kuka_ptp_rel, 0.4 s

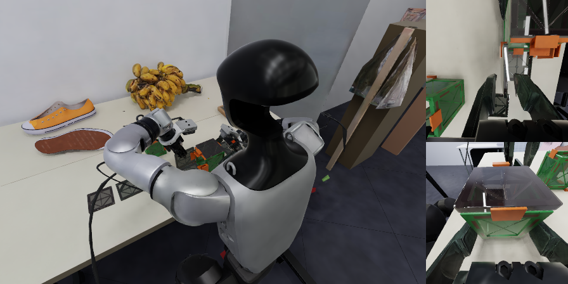R joints -41 -60 53 12 47 -12 57, 261 -77 37, 6 91 -41, 100 -7 0, 73. L joints -94 45 -81 8 -41 46 -57, 304 31 72, -3 -35 -94, -100 4 1, 28. Camera -175 232 572, 62 -43 -66, -57 -83 0

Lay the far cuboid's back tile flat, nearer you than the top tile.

R: GRIP(60.1)
L: PTP_REL {A1 -0.03, A2 -0.10, A3 -0.13, A4 0.31, A5 0.16, A6 -0.21, A7 -0.12}
L: GRIP(25.8)
